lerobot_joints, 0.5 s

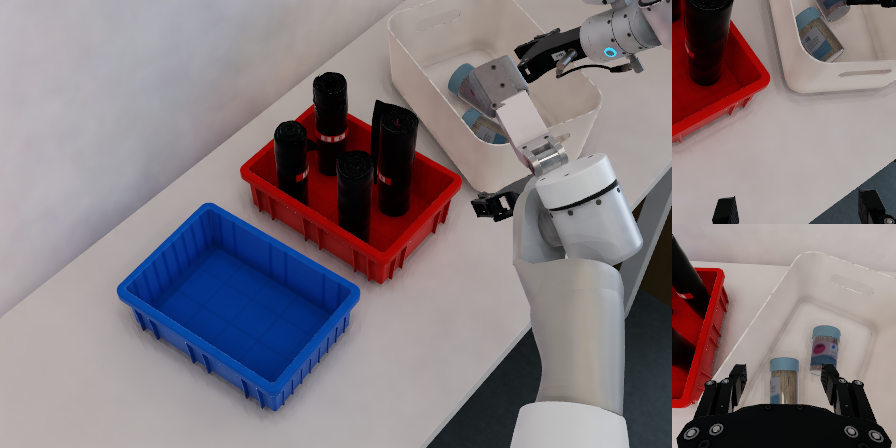R joints 47 25 -34 -79 69 57 -38, 648 -193 166, 71 7 -71, 10 -100 0, 65. L joints -61 46 58 -111 -118 43 45, 486 39 251, 51 -50 -70, -47 -84 27, 66. Camera 161 683 1048, 42 -47 -78, -74 -67 0
{"right_j1.pos": 46.9, "right_j2.pos": 24.7, "right_j3.pos": -34.4, "right_j4.pos": -79.2, "right_j5.pos": 68.8, "right_j6.pos": 57.5, "right_j7.pos": -38.3, "right_grip.pos": 89, "left_j1.pos": -61.0, "left_j2.pos": 45.6, "left_j3.pos": 58.4, "left_j4.pos": -110.7, "left_j5.pos": -117.9, "left_j6.pos": 43.0, "left_j7.pos": 45.5, "left_grip.pos": 91}

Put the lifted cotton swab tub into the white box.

{"right_j1.pos": 46.7, "right_j2.pos": 24.7, "right_j3.pos": -34.3, "right_j4.pos": -79.2, "right_j5.pos": 68.9, "right_j6.pos": 57.6, "right_j7.pos": -38.3, "right_grip.pos": 92, "left_j1.pos": -61.0, "left_j2.pos": 45.6, "left_j3.pos": 58.4, "left_j4.pos": -110.7, "left_j5.pos": -117.9, "left_j6.pos": 43.0, "left_j7.pos": 45.5, "left_grip.pos": 92}
